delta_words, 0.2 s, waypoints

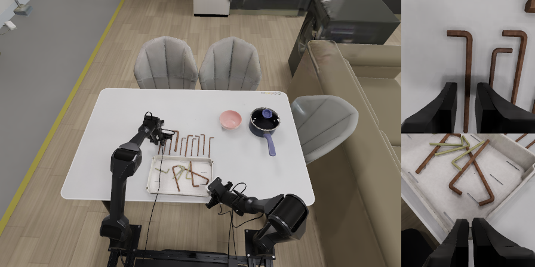R 51 992 341, -48 72 50, 72 0 70, 2. L -228 1029 627, 1 100 8, 100 0 -7, 19. Camera 1045, 0 83 56, 100 0 0

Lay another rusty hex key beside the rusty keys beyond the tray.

R right 1 down 2 near 1 tipaway 0 open 1 L right 14 up 39 near 29 ccw 3 open 1
